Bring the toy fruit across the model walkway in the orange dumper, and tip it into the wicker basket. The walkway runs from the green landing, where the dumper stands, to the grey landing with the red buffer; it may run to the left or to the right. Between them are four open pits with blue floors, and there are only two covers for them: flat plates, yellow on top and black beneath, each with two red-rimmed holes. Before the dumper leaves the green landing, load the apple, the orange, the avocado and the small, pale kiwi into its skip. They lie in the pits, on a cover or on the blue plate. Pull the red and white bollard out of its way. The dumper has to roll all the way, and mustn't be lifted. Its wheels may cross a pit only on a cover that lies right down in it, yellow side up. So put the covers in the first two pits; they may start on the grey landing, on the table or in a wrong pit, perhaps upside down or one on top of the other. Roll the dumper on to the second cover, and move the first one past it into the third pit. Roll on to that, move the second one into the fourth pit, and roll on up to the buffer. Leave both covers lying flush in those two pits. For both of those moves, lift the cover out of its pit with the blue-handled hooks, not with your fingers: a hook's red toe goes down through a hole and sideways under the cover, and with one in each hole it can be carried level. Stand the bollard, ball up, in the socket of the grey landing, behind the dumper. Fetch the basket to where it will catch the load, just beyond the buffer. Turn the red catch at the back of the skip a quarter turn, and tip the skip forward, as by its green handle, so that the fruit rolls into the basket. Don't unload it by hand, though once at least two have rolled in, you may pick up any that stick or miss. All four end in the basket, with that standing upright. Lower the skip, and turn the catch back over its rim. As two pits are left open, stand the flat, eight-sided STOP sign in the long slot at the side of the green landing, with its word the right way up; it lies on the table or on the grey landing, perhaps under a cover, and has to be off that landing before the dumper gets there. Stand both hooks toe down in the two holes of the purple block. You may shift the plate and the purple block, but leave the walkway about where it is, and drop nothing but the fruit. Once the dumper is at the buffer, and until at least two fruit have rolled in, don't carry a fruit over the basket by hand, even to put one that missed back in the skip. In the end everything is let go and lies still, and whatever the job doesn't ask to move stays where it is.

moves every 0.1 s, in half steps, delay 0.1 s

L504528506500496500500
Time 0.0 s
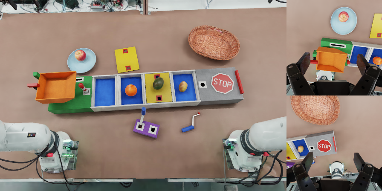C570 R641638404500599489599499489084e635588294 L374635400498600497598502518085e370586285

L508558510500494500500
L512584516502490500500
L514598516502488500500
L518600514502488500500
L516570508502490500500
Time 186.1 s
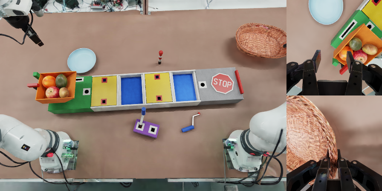C570 R726735417452587514584550480012e673632335 L373661378500600500566500425050e356586260

R536506405494488500490
R516502394494488502490
R499500388494490502490
R483494382496490504490
R475488377498490504490
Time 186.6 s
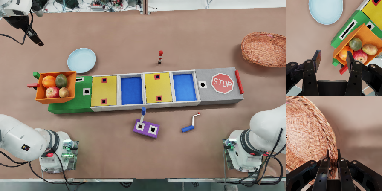C570 R731737403452587510586549484012e675629332 L373661378500600500566500425050e356586260

R473486379498492502490
R469486377498492502490
R465486377498492500490
R465488379498492500490
R463490379498490500490
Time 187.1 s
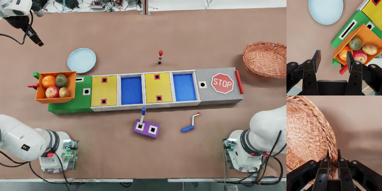C570 R729737385451587509586550487012e673620326 L373661378500600500566500425050e356586260

R463490379498490500490
R463490383498490500490
R463492383498490500490
R461494387498490500490
R462496395498490500490
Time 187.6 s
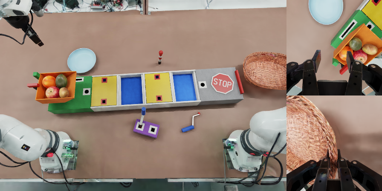C570 R726737368450587507586550490012e670612320 L373661378500600500566500425050e356586260

R462508421498492500490
R463518445498494500490
R467524463498494500490
R471524473498494500490
R476516481498494500490
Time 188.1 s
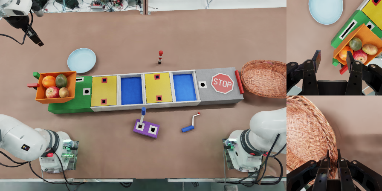C570 R722741359450587506586550490012e668609318 L373661378500600500566500425050e356586260

R480514486
R484514488
R488518488
R488520490
R490524490
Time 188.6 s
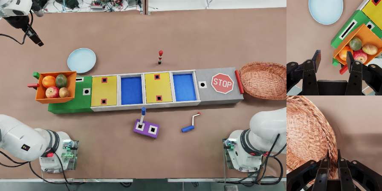C570 R720743358451587505586549491012e668609318 L373661378500600500566500425050e356586260

R490522490
R492518492
R494514492
R494512494
R496510494
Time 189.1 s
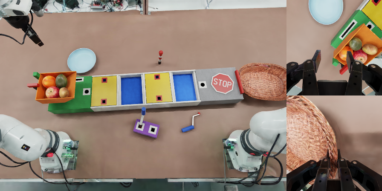C570 R720745358451587504587549491012e668609318 L373661378500600500566500425050e356586260

R496510494
R496510494
R496510494
R494510494
R496510494
R498506494
R498504494
R498502496
R498502496
R498502496
R498502496
R498502496
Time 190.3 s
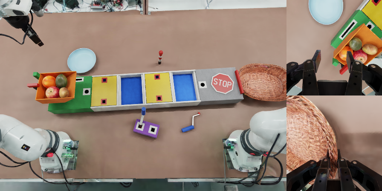C570 R719746357451587504586550492012e669610319 L373661378500600500566500425050e356586260

R498500496
hold
hold
R498498498500498500540
R498498498500498500540
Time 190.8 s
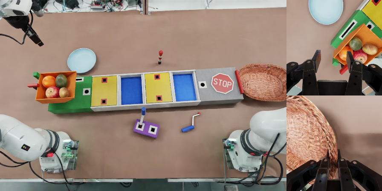C570 R719746357450587505586550492012e669610318 L373661378500600500566500425050e356586260

R498498498500498500540
R500498498498500500532
R500498496498500500519
R500498496498500500507
hold
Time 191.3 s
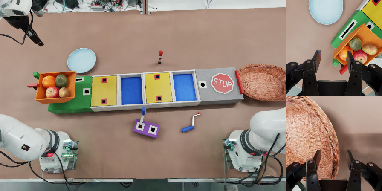C570 R719746357450587505586550493056e669610318 L373661378500600500566500425050e356586260

hold
hold
hold
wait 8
R514474498 L516508490496490498505
R528448499 L534516481494482496505
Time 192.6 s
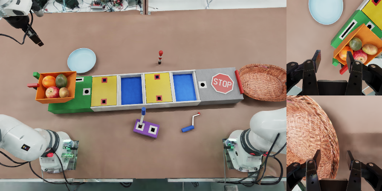C570 R719746357450587504586550493056e669609318 L373661378500600500566500425050e356586260

R536420505 L553524469490470494505
R538400513502502496500 L565532459488464494500
R534398519 L565534457488462496500
R499410532502502494500 L563534455488462496500
R469424543500500492500 L563534455488462496500
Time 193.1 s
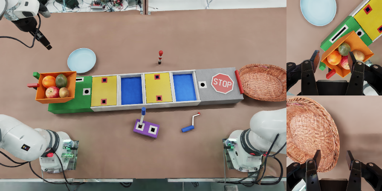C570 R725732357451587504587549492056e667605314 L384665374505600495578492437055e357586261

R447436553500500490500 L561532457490462496500
R429444558500498488500 L561532457490460496500
R421448558500498486500 L561534457490460496500
R421450556500500486500 L563534457492460494500
R441464539502502490500 L543526469494470496500
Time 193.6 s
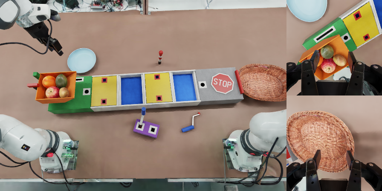C570 R715722367456590502589544492056e660599309 L395671367511599489588485456055e358586260

R443464537502502490500 L543524467496470496500
R443462539502502488500 L547524465494466496500
R437456547502502486500 L557528459494462496500
R447464541504500488500 L543522465496470498500
R443460543504500488500 L545522463496470496500
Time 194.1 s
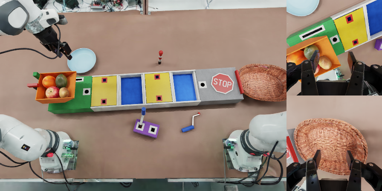C570 R705715374461592501592539491056e653594304 L404675363516598486594481472055e359586260

R441458543504500488500 L547522459494468496500
R433454548504502488500 L555524455494462494500
R447464539504502490500 L541518461496470496500
R441460539504500488500 L541520459496470496500
R439458537504500488500 L545520455494468496500
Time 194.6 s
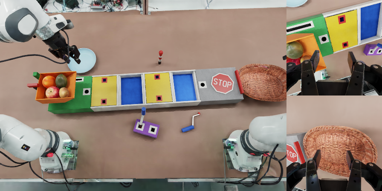C570 R695709381466594501594534491056e648591298 L412679359521596483597477488055e360586260

R429452540502500486500 L553522451494464496500
R443462533504502490500 L541516457496472498500
R439458531504502490500 L543516455496470498500
R435456529504502490500 L547516453494468496500
R427450528504500488500 L555520447492464496500
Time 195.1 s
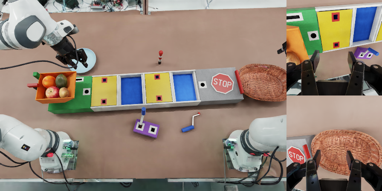C570 R685702386471596500595528491056e644589293 L421684355526595482597474505055e361586260

R417442528504500486500 L559524443490462496500
R411438524504500486500 L561524443488462496500
R410438520504500486500 L561524443488462496500
R410438512506500486500 L561524443486462498500
R410440506504500488500 L559526445486462500500
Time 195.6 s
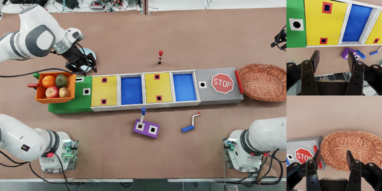C570 R670692390480598499598520491056e641587285 L433688348533592480592473527055e362586259

R410440500504500488500 L559526445484462500500
R436456499504500492500 L541520459490472500500
R434456493504500494500 L541522461488472500500
R432454486502500492500 L547524461486470500500
R420448482500500492500 L555530457482466502500
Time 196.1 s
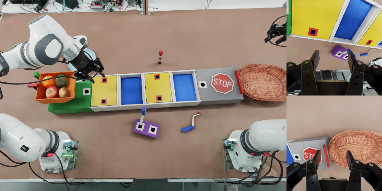C570 R658683390486599500599514491056e638585277 L442692342539589478586474545055e363586259

R434456487502500494500 L543526463486474504500
R430454486502500494500 L545530465486476504500
R430452482502500492500 L549532465484472502500
R420448480502500490500 L557534459480468502500
R434458485502498492500 L541530465484476504500
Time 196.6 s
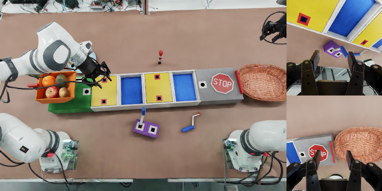C570 R647675388492600499599508490056e637585271 L451695337544587475577478559055e365585261

R430454484502498492500 L543532465484476504500
R430452482502498492500 L547530465482472504500
R422448482500500492500 L555534459480468502500
R418442484500500492500 L565540451476464503500
R418440486502500492500 L571546448474462503500
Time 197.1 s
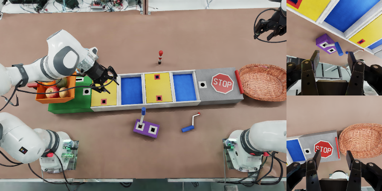C570 R634668384497600499599503490056e635585265 L461700332549583472567485572055e368585265

R436448493502498494500 L557540455478468504500
R458464499 L557540455478466504500
R478478504 L559540455476464503500
R488486506 L551534459480468504500
R490490506 L549536459480470506500
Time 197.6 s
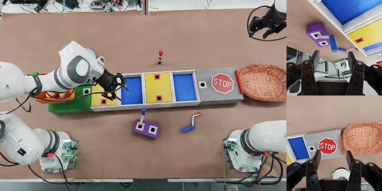C570 R628663383500600499600500491056e634586262 L474705325556578471552495586055e373585270

R490490506 L545532463480472506500
R490490508 L541528467482474506500
R490490508 L539524471484476504500
R490490508 L528518479488482504500
R490490508 L524516481490484504500
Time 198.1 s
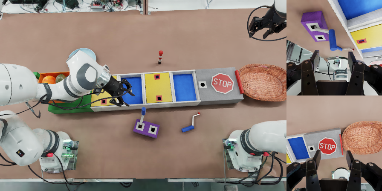C570 R628663383500600499600500491056e635586262 L481710320560575471540504592055e378585273

R490490508 L520514482492486506500
R490490506 L520514482492486506500
R490492506 L520512482492488506500
R494496504 L518512482492488504500
R496498504 L518514482492488504500
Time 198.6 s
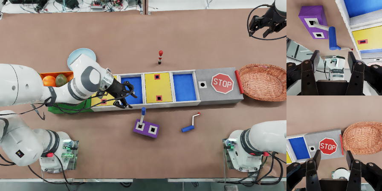C570 R627661383500600500600500491056e635586263 L484711318561574471535507593055e380586275

R496500504 L514514484494488504500
R496500504 L510512486496490506500
R496500504 L506508488496492506500
R496500502 L504506490496494504500
R498502502 L502504490498494504500
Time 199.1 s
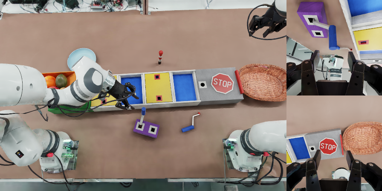C570 R627661383500600500600500491056e635586263 L486712317562573472532509594055e381586276

R498502504 L500504490498496504500
L500504490498496504500
L500504490498496504500
L500504490498496504500
L500504490498496504500
L500504490498496504500
L500504490498496504500
L498504492
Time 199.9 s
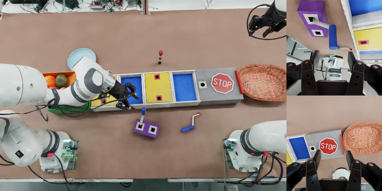C570 R626661383500600500600500491056e635586263 L487712317562573472531510595055e382586276

L496504496
L494504498
L494504500
L494502500
L494502500
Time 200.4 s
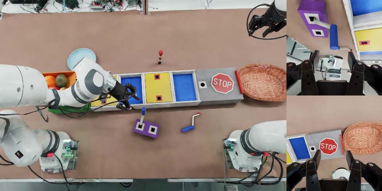C570 R627661384500600500600500491056e635586263 L487712316562573472531511595055e382586276

L494502500
L494502500
L494502500
L494502498
L496502498
L496502498
L496500498
L496500498
L510514492502498502500
L524528487
L534540481502498504500
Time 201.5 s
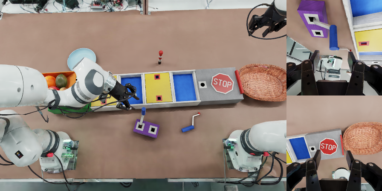C570 R627661384500600500600500491056e635586263 L487714316562574473528511595055e383586276

L542546479
L536536489
L534532495
L530528499
L528524499504504498500
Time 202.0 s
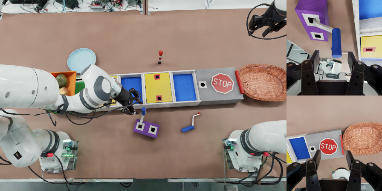C570 R627661384500600500600500491056e635586263 L492720312560575473526513596055e389588280

L524516499504504498500
L522514498504504496500
L522512498504506496500
L520514498506506496500
L520514498506506496500
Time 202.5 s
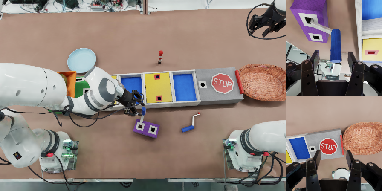C570 R627661384500600500600500491056e635586263 L495723311560576473526513596055e392589282

L522514498504504496500
L518512500504504496500
L516508502504504496500
L512504504504506496500
L510500502504506496500
